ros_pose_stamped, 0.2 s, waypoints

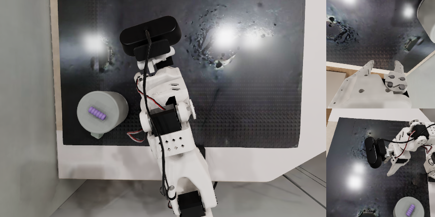R 199 57 152, 44 12 -89, -26 97 0, 39. Camera 163 21 544, -8 6 -100, -1 -100 -6
pose: {position: {x: 0.1988, y: 0.0573, z: 0.1524}, orientation: {x: -0.127, y: 0.964, z: 0.030, w: 0.230}}
gripper: {position: 0.0390}

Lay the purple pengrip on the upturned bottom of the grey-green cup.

pose: {position: {x: 0.2034, y: 0.0439, z: 0.1525}, orientation: {x: -0.096, y: 0.967, z: 0.023, w: 0.237}}
gripper: {position: 0.0401}
